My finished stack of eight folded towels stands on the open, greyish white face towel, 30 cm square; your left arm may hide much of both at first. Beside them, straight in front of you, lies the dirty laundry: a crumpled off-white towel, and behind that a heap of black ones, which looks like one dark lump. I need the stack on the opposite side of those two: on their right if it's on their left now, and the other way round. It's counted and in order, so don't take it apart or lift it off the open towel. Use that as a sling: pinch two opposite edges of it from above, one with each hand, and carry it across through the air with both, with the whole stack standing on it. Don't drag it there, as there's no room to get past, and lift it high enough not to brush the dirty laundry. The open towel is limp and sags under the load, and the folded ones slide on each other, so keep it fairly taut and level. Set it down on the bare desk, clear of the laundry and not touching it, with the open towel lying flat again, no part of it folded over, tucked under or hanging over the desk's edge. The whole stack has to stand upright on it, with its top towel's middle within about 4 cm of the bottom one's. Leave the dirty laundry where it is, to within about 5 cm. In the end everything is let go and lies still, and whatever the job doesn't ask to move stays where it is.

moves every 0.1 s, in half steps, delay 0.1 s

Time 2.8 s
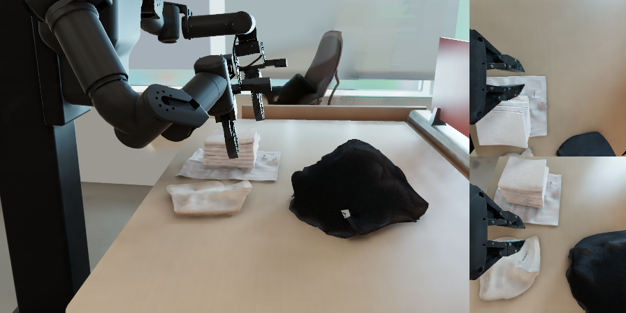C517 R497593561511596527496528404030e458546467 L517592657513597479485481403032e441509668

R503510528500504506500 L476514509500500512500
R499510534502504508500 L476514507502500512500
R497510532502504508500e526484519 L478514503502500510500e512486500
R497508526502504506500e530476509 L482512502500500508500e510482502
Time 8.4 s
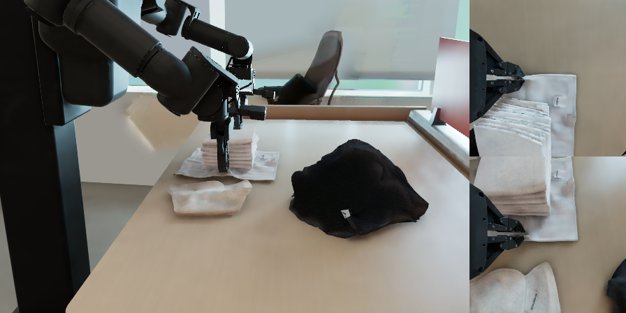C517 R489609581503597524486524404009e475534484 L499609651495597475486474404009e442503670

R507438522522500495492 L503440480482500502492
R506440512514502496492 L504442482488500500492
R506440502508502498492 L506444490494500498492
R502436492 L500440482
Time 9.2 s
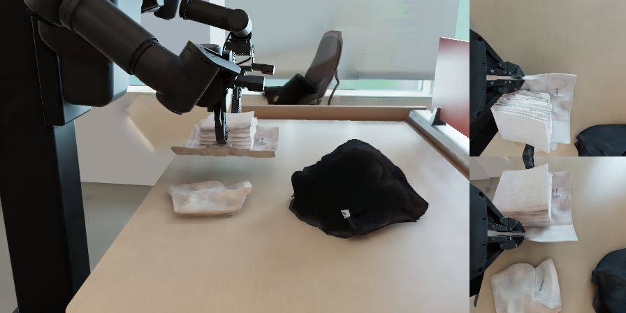C517 R488586576504594533486534407009e476529471 L497587641494594466487466407009e439489672

R495460444 L490462438
R492472440 L486474434498498500492
R492476440502498498492 L484482432
R490484438502496500492e486468430 L480492429
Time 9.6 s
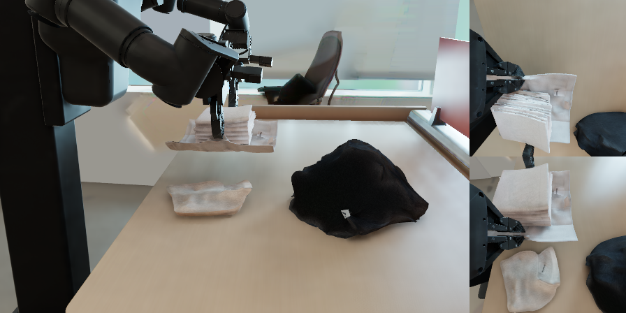C517 R486581563504594533488533406009e475523458 L494581629495594467488466407009e438484672

R490490436e482464427 L480496427498498500492
R492494432502496498492 L480498427
R490496434 L480498427498498500492
R492496434 L480498425496496500492
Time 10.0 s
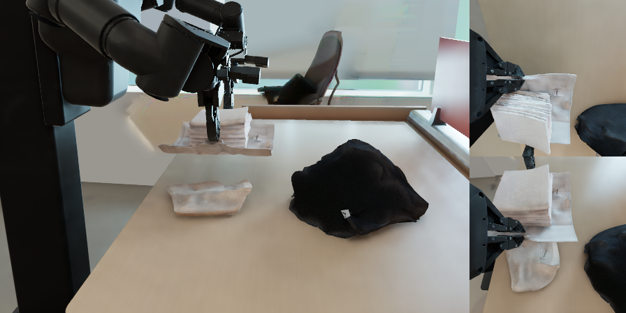C517 R484580549503594534490534406009e470518444 L491580615497594467490467406009e438484672

R490496436502496500492 L480500423
R492496436 L482500425
R494494434 L484496422496498500492
R494494434 L484496422
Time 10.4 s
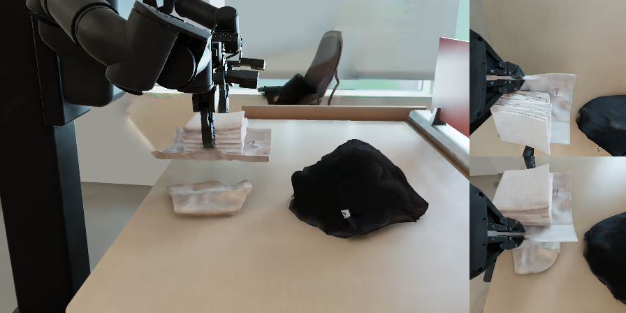C517 R482580535502594534491534406009e461513432 L488581602497594467492467406009e439488672

R494494434502498498492 L484496422
R494496434 L486496420496498502492
R496496432 L488494420
R494496434 L490494420
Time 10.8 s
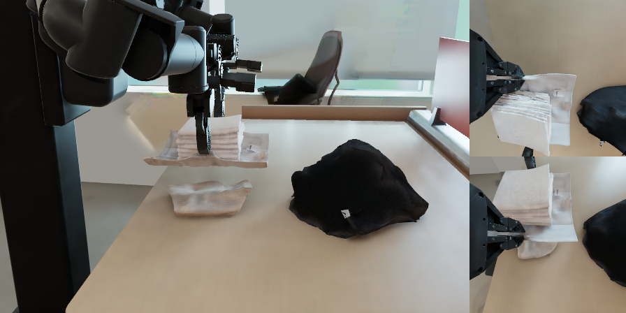C517 R480580521502594534493534406009e450506422 L485581588497594467493467406009e441500670

R496494434 L490494420
R496494432 L492494420e517592468
R498496432 L492494420e521588463
R498498430 L492494418
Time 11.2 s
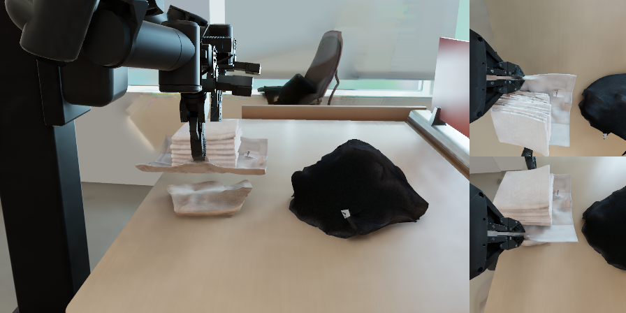C517 R478580507502594535493535406009e438499415 L483581573497594467493467406009e445516664

R500498430 L494494420
R502496430 L494492420
R502496430 L494492422e543538457
R504498430 L496492422e549528457
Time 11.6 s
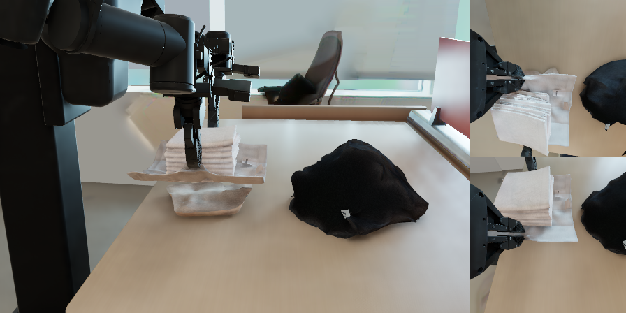C517 R477580493501594535493535407009e427494412 L482581558497594466494466406009e451530655

R504498430 L498492424
R504498430 L498494422
R506498428 L496496422e547524445
R506496428 L498494422e553512447
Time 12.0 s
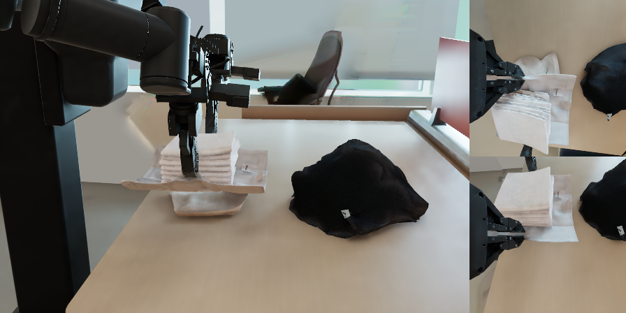C517 R476580479501594535493535407009e419489410 L482581544497594466494466406009e459536644

R506496428 L500494426
R508498428 L500494426
R508498428 L498496424e548506439
R508498428 L500496424e552494441
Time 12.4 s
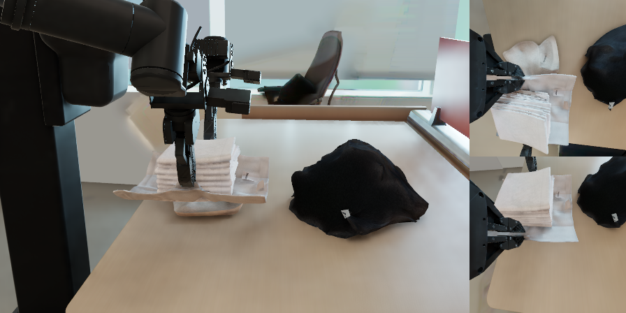C517 R476580464501594535493535407009e414487410 L482581529497594466494466406009e468540632

R510498428 L502494426
R510500428 L502498426
R510504428 L500502426e540490439
R510508428 L500508428e544482441
